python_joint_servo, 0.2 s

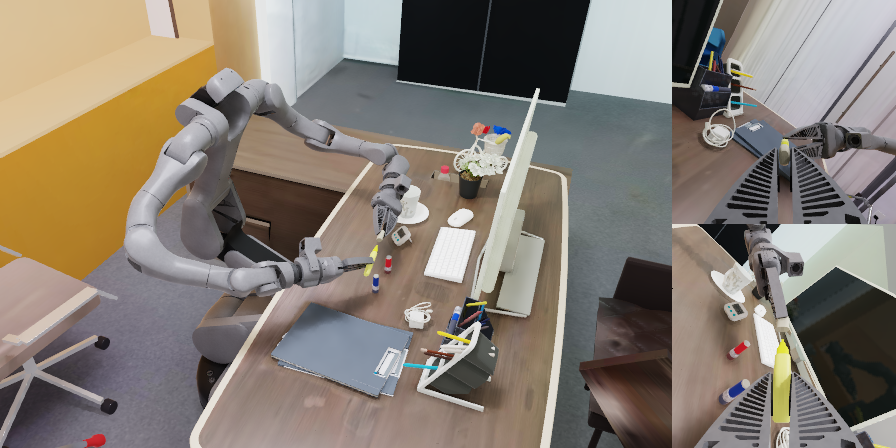R joints -91 -65 -5 -110 2 24 15, 504 -121 147, 62 75 -23, 60 -25 76, 22. L joints 49 41 22 -89 -53 39 -60, 512 2 178, 14 -98 -15, -80 -20 56, 15. Camera 901 -1460 1240, -29 77 -56, 94 35 0
right.servo_j([-1.593, -1.140, -0.091, -1.925, 0.029, 0.422, 0.261])
right.gripper.move(0.022)
left.servo_j([0.859, 0.719, 0.388, -1.552, -0.933, 0.681, -1.056])
left.gripper.move(0.015)

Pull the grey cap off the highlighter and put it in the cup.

right.gripper.move(0.000)
left.servo_j([0.855, 0.722, 0.389, -1.550, -0.932, 0.680, -1.060])
left.gripper.move(0.000)
